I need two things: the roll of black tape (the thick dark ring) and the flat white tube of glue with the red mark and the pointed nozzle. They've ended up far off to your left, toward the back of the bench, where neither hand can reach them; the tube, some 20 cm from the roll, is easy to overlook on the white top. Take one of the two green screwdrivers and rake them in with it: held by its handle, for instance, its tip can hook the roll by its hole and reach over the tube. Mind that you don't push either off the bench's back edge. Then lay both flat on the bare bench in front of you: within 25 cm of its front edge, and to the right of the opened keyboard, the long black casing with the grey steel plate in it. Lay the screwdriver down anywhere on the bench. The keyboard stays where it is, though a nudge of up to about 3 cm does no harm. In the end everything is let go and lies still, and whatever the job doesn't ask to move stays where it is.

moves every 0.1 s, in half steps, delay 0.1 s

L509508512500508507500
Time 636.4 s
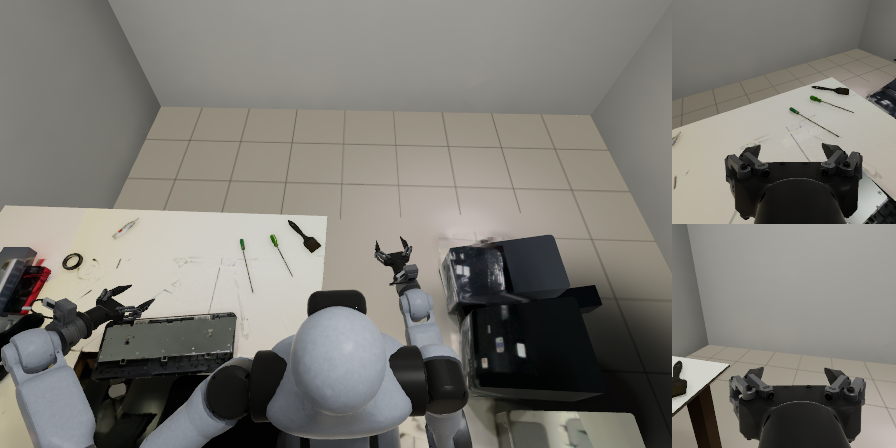C556 R544784428482523596598499518090e568784267 L352751361535558573588506453090e377724234

L516514524502518513500
L527520537501526517500
L528524540499528521500e466458534
L529526541499530521500e464452537
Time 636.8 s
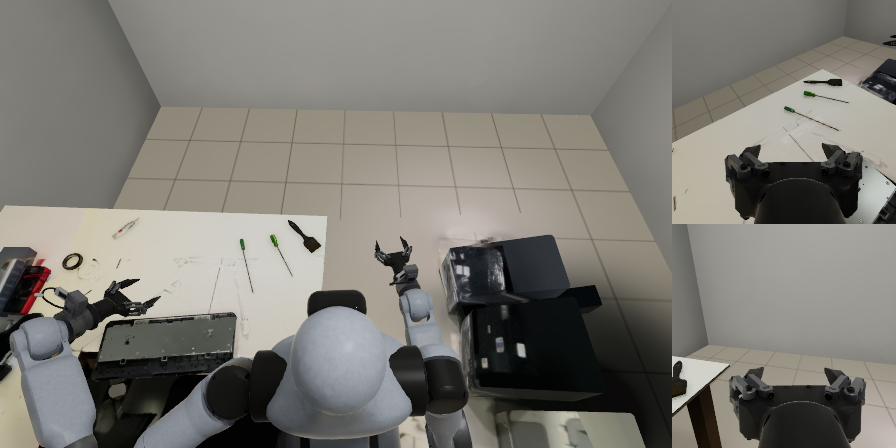C556 R544784428482523596598499518090e568784267 L356754366539561569580516441090e373721239

L527530537498530522500
L524530538498530522500
L528526540499530521500
L529528538501530522500
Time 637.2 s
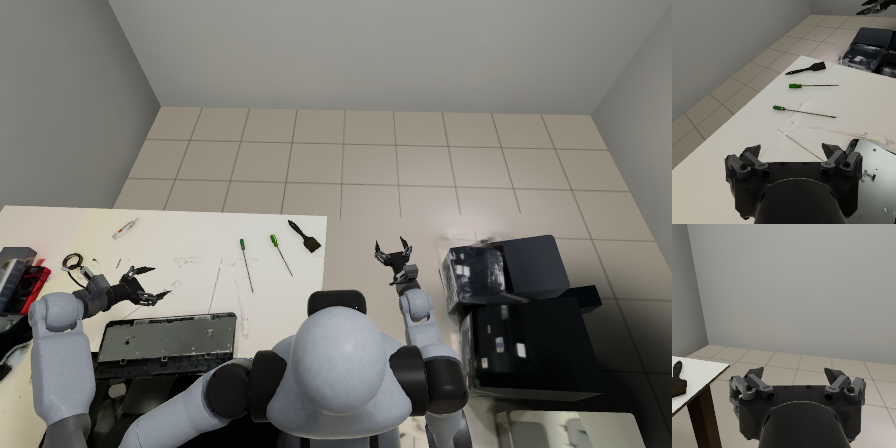C556 R544784428482523596598499518090e568784267 L361759375542568560561528426090e366714248

L527528537501530522500
L527528537499530521500e476466553
L526528539499530521500e476464556
L526528539501530522494
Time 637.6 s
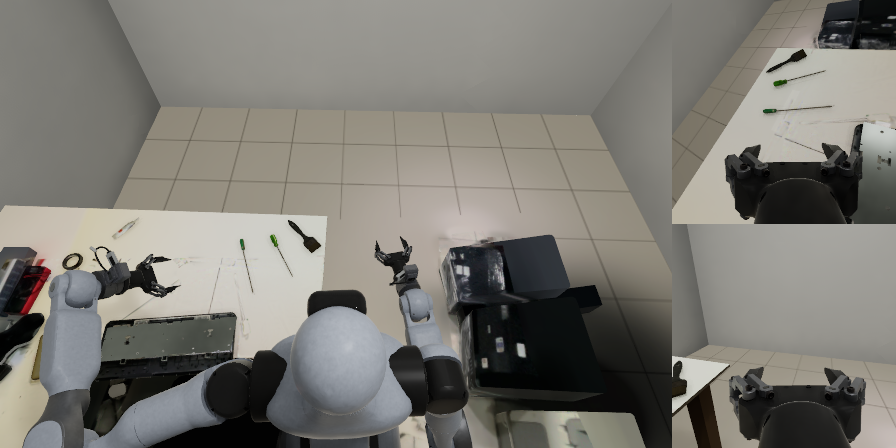C556 R544784428482523596598499518090e568784267 L367764384544574551538537415090e361709258

L526526539501530522494
L527528537498530522493
L526528539501528522500
L526528539501530522495
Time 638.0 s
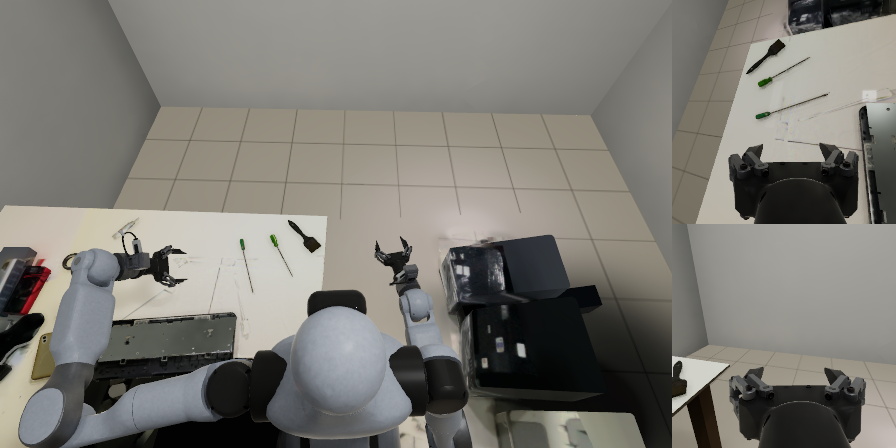C556 R544784428482523596598499518090e568784267 L373769392541581543511542410083e358704271

L525532536498530522500
L526530539499530521495
L527530537501530522500
L525530536501528522495
